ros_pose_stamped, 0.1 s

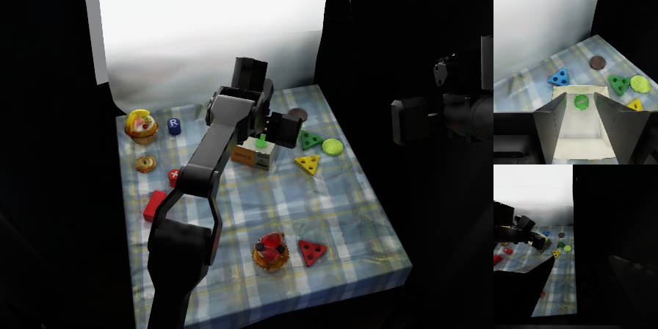R 355 -254 283, 77 0 -64, 0 -100 1, 86. L 574 -43 62, 55 -35 -76, -53 -85 1, 42. Camera -97 132 814, 60 -13 -79, -21 -98 1
right_pose: {position: {x: 0.3551, y: -0.2545, z: 0.2833}, orientation: {x: 0.906, y: 0.002, z: 0.424, w: 0.003}}
right_gripper: {position: 0.0860}
left_pose: {position: {x: 0.5736, y: -0.0425, z: 0.0624}, orientation: {x: 0.901, y: -0.258, z: 0.334, w: 0.099}}
left_gripper: {position: 0.0415}

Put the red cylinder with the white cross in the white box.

left_pose: {position: {x: 0.5593, y: -0.0073, z: 0.0966}, orientation: {x: 0.905, y: -0.267, z: 0.318, w: 0.096}}
left_gripper: {position: 0.0540}
